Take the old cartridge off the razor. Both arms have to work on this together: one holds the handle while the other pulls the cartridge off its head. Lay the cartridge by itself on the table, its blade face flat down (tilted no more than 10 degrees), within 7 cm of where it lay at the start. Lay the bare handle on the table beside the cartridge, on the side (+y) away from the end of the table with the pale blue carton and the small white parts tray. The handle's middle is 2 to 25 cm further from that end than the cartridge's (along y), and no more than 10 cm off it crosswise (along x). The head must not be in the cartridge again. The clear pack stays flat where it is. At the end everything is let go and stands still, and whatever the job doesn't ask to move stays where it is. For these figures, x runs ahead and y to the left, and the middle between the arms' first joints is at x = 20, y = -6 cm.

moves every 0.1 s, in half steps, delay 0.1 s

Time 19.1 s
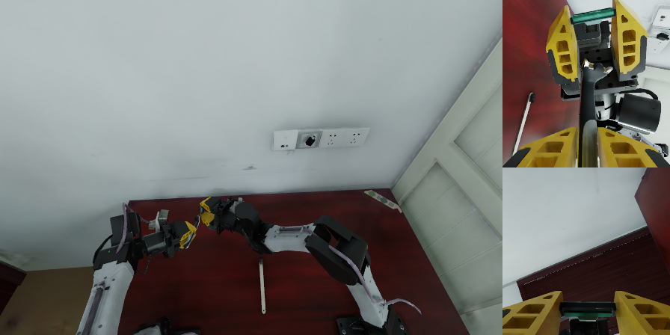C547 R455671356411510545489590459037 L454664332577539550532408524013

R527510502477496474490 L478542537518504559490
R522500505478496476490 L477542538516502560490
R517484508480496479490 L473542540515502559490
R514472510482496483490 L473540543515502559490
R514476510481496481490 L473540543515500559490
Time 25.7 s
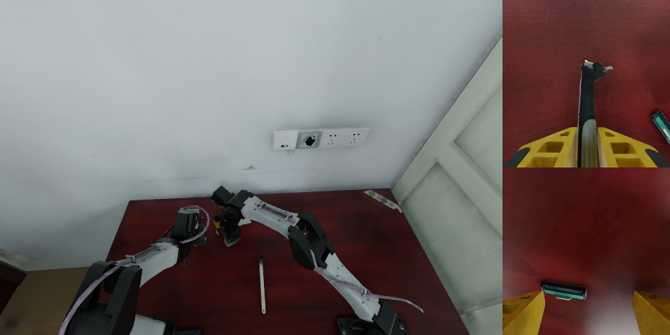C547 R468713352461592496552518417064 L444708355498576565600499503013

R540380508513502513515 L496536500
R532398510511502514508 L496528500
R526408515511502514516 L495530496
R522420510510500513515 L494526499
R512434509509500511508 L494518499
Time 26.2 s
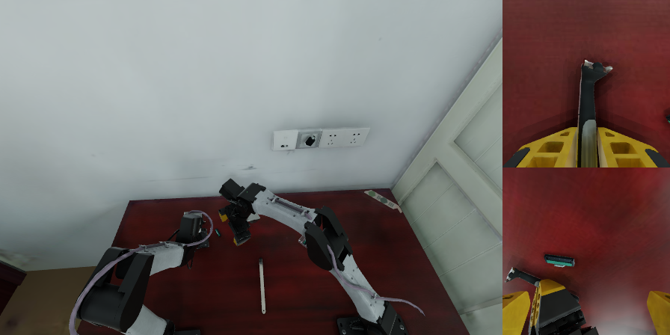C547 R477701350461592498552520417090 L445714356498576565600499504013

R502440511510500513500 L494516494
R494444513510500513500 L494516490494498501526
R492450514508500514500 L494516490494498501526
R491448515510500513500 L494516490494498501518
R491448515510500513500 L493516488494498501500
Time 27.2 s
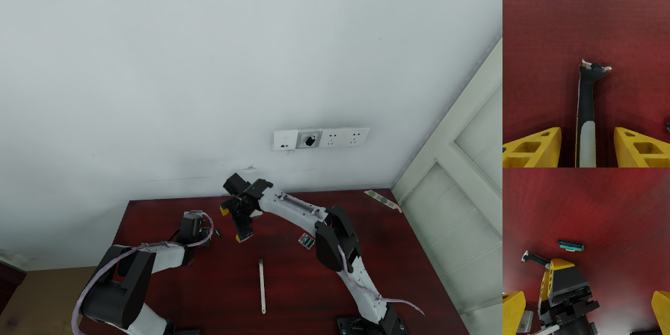C547 R478693351456590501551526418094 L445714357498575566600499504037

L493462481494498501500
L496432474498498501522
L502408480506498499522
L506390494515500498511
L508402514521500496500
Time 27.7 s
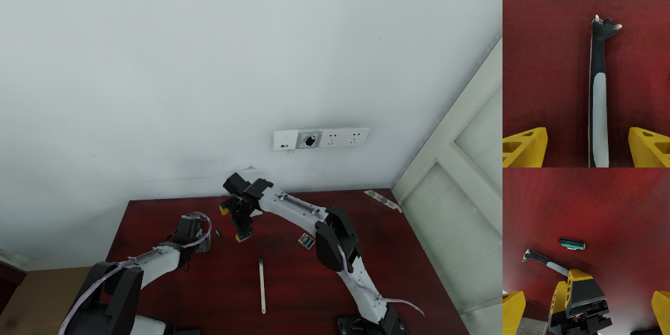C547 R478693351456590501550526418094 L443711347495582557600502505059

L509408518521500496535
R500504500 L510414513520500497534
R500504500 L510412513520500497516
R500504500 L510412520521500496500
R500504500 L508418521521500496500
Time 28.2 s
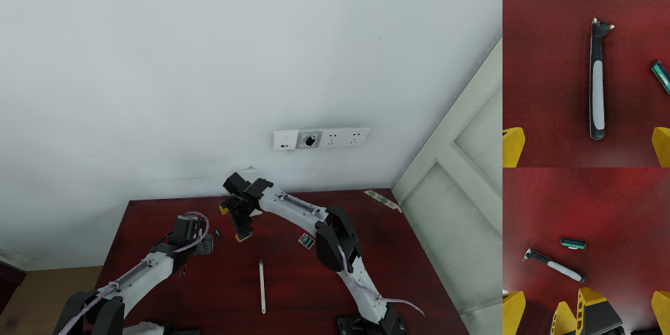C547 R478692351455589502550527418094 L443704343495582557600502505093

R500504500 L508424521521500496500
R502504499 L508426521520500497500
R502504499 L509428518518500496500
R502504499 L508428521518500496500
R502504499 L508426521518500496500
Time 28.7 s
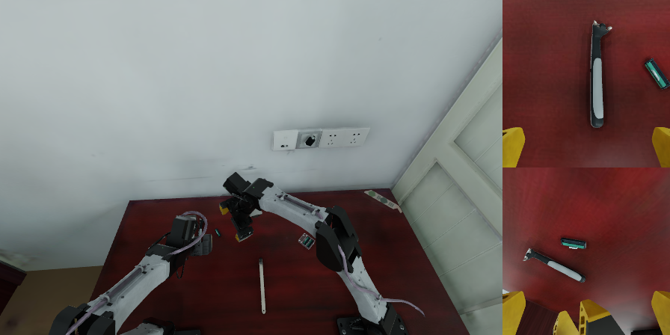C547 R478692351455589502550527418094 L443700340495582557600502505093

R502504499 L510432524520500497500
R502504499 L510436527521500496500
R502504499 L507442526520500497500
R502504499 L507442526518500496500
R502504499 L507444526518500496500
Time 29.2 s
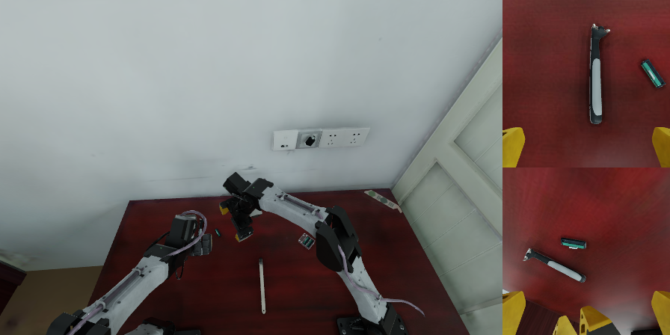C547 R478692351455589502550527418094 L444698340495582558600502505093

R502504499 L507444526518500496500
R500504500 L505454520515500498500
R502504499 L503472512509500499500
R502504499 L501490506
R502504499 L501496502
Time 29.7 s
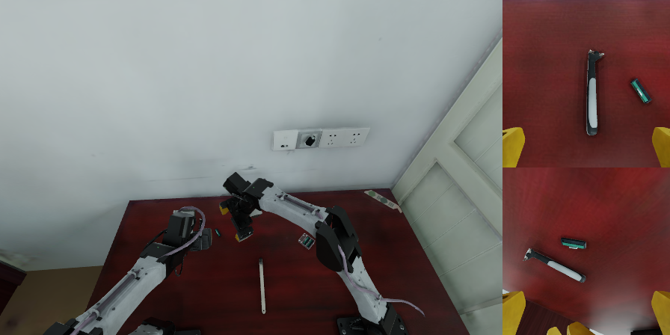C547 R478692351455589502550527418094 L444691343496577564600501505093

R502504499
R502504499
R502504499
R502504499
hold
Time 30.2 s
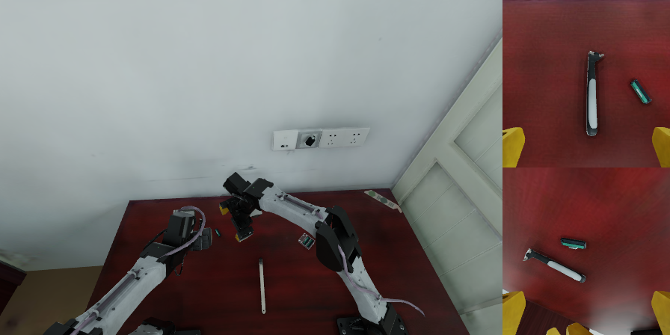C547 R478692351455589502550527418094 L444691343496577564600501505093

hold
hold
hold
hold
hold
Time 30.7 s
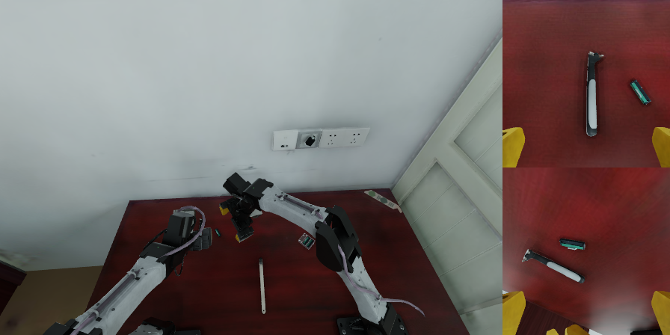C547 R478693351456590501550526418094 L444691343496577564600501505093

hold
hold
hold
hold
hold
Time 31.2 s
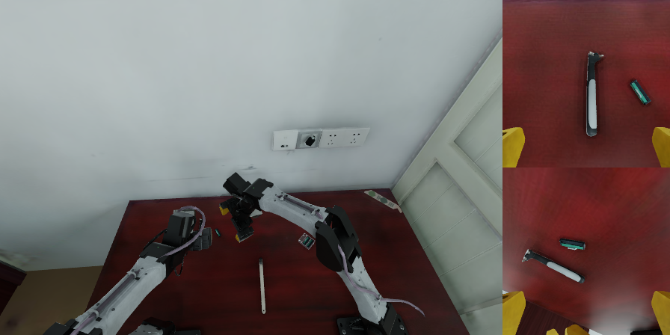C547 R478693351456590501550526418094 L444691343496577564600501505093

done
